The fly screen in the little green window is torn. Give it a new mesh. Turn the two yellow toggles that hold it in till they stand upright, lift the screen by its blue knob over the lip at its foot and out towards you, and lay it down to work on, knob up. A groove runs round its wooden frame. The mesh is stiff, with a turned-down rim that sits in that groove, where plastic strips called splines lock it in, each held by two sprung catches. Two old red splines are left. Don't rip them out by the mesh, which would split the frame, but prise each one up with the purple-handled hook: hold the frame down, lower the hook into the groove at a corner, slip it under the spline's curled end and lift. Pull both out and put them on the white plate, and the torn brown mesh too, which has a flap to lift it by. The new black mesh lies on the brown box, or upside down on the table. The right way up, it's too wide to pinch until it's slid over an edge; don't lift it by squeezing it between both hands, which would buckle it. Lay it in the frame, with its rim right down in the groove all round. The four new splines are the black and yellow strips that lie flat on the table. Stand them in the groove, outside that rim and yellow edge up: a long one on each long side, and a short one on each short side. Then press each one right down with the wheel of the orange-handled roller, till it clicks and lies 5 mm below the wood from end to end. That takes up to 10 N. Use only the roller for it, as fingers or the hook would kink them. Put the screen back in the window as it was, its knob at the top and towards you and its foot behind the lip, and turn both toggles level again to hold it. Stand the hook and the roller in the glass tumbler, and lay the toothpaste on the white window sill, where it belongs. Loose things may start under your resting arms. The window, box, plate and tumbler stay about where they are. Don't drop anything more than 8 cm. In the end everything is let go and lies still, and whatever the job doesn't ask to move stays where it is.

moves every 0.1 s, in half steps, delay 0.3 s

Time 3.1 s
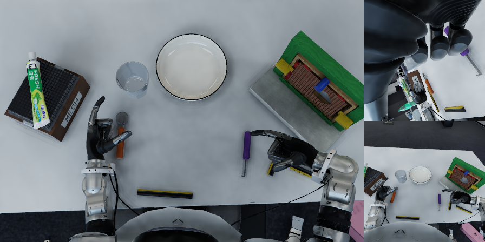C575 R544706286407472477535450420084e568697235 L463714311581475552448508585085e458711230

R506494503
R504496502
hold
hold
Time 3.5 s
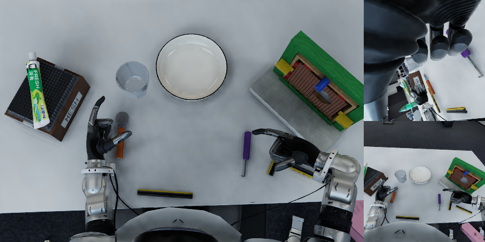C575 R545705287407472478534451419084e568696235 L463714311581475552448508585085e458711230

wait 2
R501506506491512479500
R502512512483524458500
R506518513481532443500
R508522515484534439500
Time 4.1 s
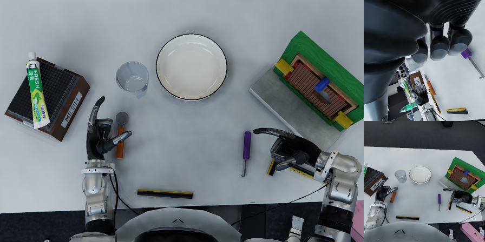C575 R546705288405475480531450419084e569695234 L463714311581475552448508585085e458711230

R518524516488534436500
R524526515494534435500
R532528514500534434500
R539530513507534432500
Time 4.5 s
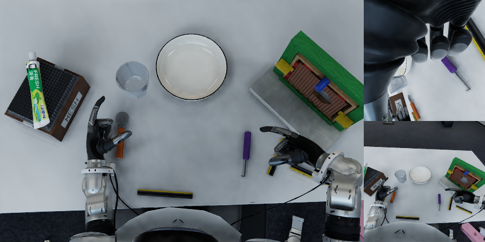C575 R547708290400508499496437422084e572691231 L463714311581475552448508585085e458711230

R545530514511534431500
R547532512513532431500
R551534511517532432500
R551534511521532432500
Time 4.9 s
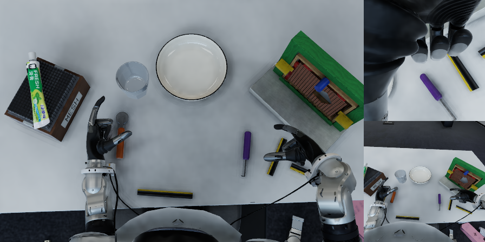C575 R552712293412544518458448425084e573689229 L463714311581475552448508585085e458711230

R551534509525532435500
R553534509525532435500
R552534505526532435500
R550534502528532435500
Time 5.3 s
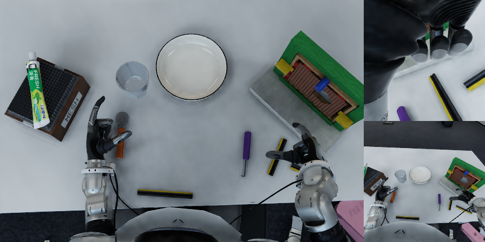C575 R560718295440570538431478431084e571691228 L463714311581475552448508585085e458711230

R548532500531532433500
R546530500529530433500
R545522508523522446500
R545514514517514458500
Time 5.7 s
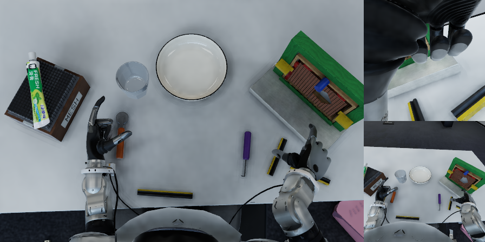C575 R569725296477577559417516447084e565698227 L463714311581475552448508585085e458711230

R545502528511506475500
R544494536506502487500
R531492524503500492500
R513500508
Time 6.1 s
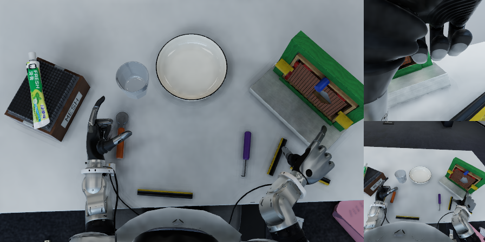C575 R576729298503573568419541459084e560703227 L463714311581475552448508585085e458711230

hold
hold
hold
hold
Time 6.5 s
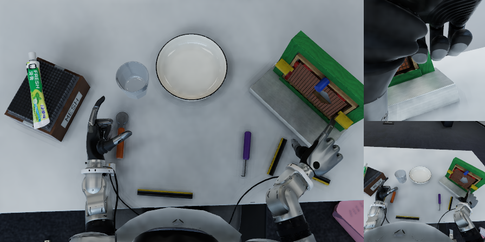C575 R580728302504572569420544459084e561703230 L463714311581475552448508585085e458711230

hold
R500486498
R499474496
R496468498
R496466499
R500466500
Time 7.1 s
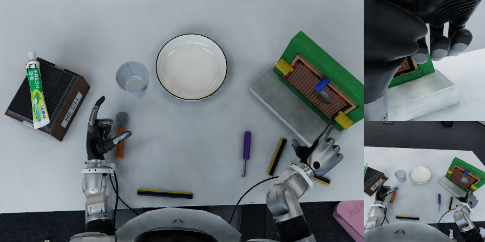C575 R580726301504572569420544459084e561702230 L463714311581475552448508585085e458711230

R502464500
R507466495
R513464492
R506472487
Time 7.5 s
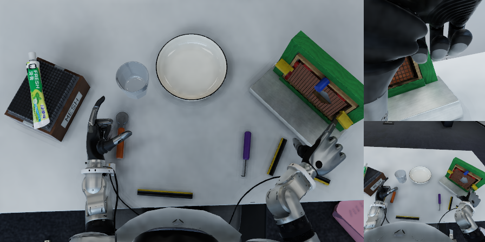C575 R579722301504573568420543458084e563701230 L463714311581475552448508585085e458711230

R496482483
R471492476
R453498472
R442508499500492498500
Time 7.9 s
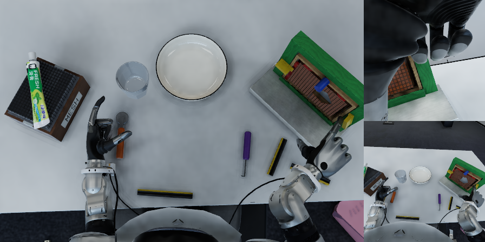C575 R580717299504572569420544459084e564699229 L463714311581475552448508585085e458711230

R440516527500482498500
R447520540500478498500
R450526546498478498500
R447526552498476498500
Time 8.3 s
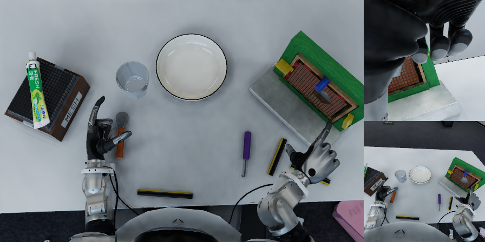C575 R571718299501572570422545456084e563701230 L463714311581475552448508585085e458711230

R446526558500474498500
R463522536498482500500e485512522
R463522538498484500500e483510524
R456518547500480498500
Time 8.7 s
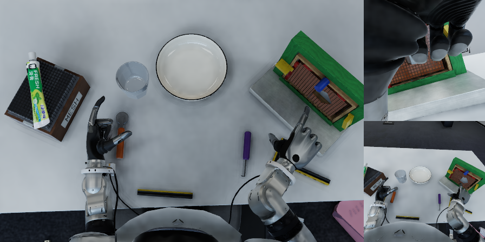C575 R562722308492572569430545445084e561703236 L463714311581475552448508585085e458711230

R451522554500476498500
R463520538498482500500
R477516535498486500500
R485512538500488502500
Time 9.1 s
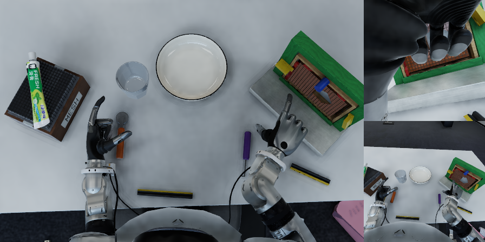C575 R555725316485572568436546438084e559704241 L463714311581475552448508585085e458711230

R487510539500488502500
R491508525500492502500
R499502520
R506498517
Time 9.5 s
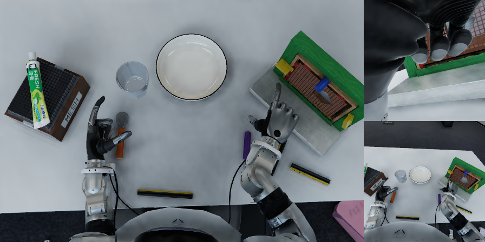C575 R553727322480572566442546433084e558704246 L463714311581475552448508585085e458711230

R508496519
R510494517
R510494517
R512494516
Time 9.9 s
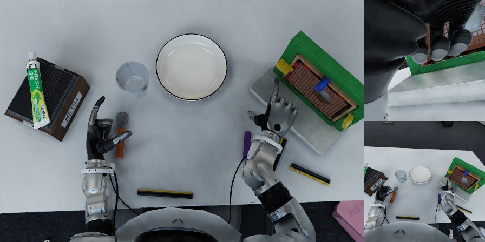C575 R553728325479572566443545432084e558703248 L463714311581475552448508585085e458711230

R510494515
R507494511
R501494508
R499494506
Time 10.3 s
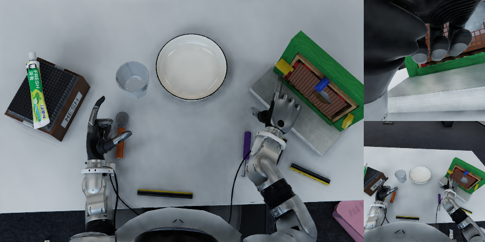C575 R555728327479572566443545432084e558703249 L463714311581475552448508585085e458711230

R499494506
R499492506
R499494506
R499496504
R500496502
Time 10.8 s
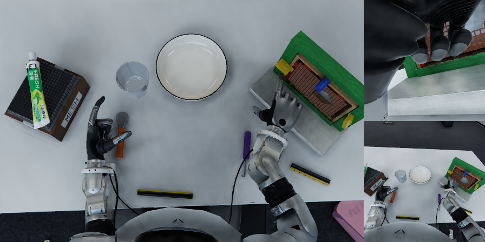C575 R556728327479572566443545432084e559702250 L463714311581475552448508585085e458711230

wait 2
R500488500
R502478500
R504470499
R502468498
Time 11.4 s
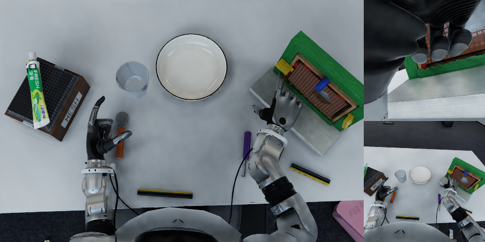C575 R556727328478572566443545432084e559702250 L463714311581475552448508585085e458711230

R500466500
R499464504
R499464504
R499464504
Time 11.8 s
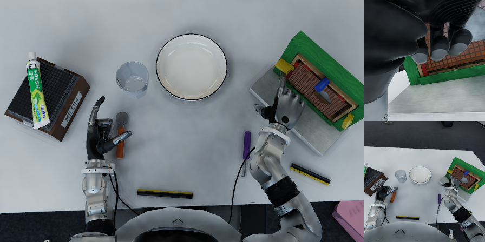C575 R556723327477573565442544431084e561700250 L463714311581475552448508585085e458711230

R495468505
R491470509
R493480507
R498490504
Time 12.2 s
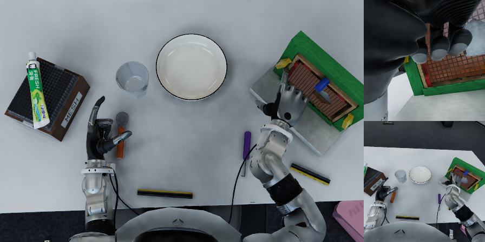C575 R556717328478572565442544431084e562699252 L463714311581475552448508585085e458711230

hold
hold
hold
R490498485
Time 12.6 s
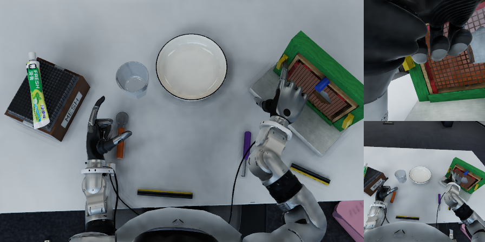C575 R555715329478572566442544432084e562698253 L463714311581475552448508585085e458711230

R480498469
R480502449500506500500
R486504438500510500500
R515506433500518500500
R538506436502524500500
R552506440502528500500
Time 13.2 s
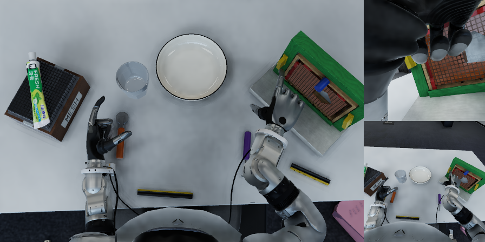C575 R552715322479572566441544433084e562700249 L463714311581475552448508585085e458711230

R558502443502530498500
R558504441502528498500
R558506441502528498500
R561504445502530498500
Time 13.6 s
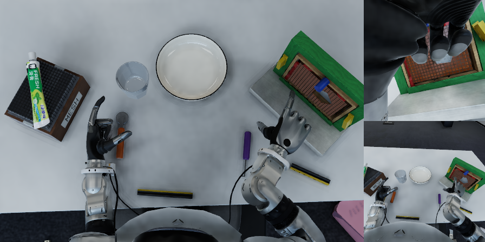C575 R559717311489572568431544442084e562702241 L463714311581475552448508585085e458711230

R561504451502528500500
R554504458500524500500e483508458
R546502484500514500500e489506474
R540498505501506496500
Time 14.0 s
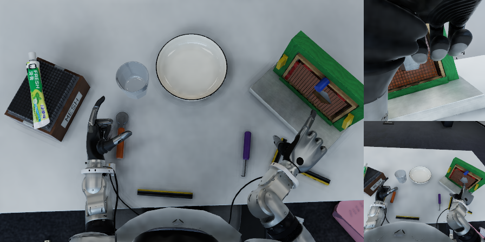C575 R569718301502572569423545455084e561703233 L463714311581475552448508585085e458711230

R537502511
R530502506
R524504501
R518502498
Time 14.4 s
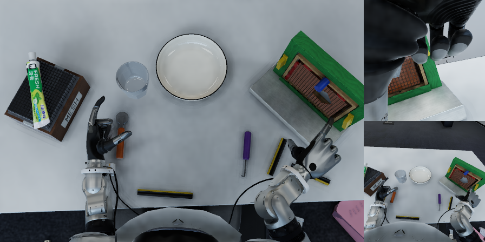C575 R577717300506571570421546461084e560703230 L463714311581475552448508585085e458711230

R514504498
R513504492
R512504487
R512502483
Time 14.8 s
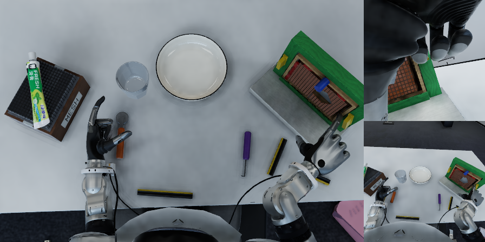C575 R580716301506571570421546460084e562702230 L463714311581475552448508585085e458711230

R508502485
R505504489
R503506492
R501508492
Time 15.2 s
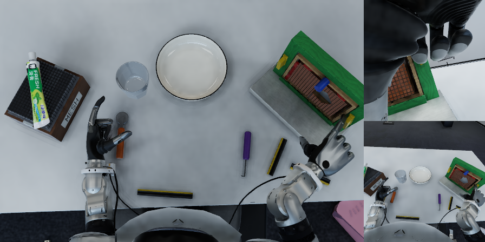C575 R582715300506571570421546460084e562701229 L463714311581475552448508585085e458711230

R501508492
R501508492
R501506494
R501504496
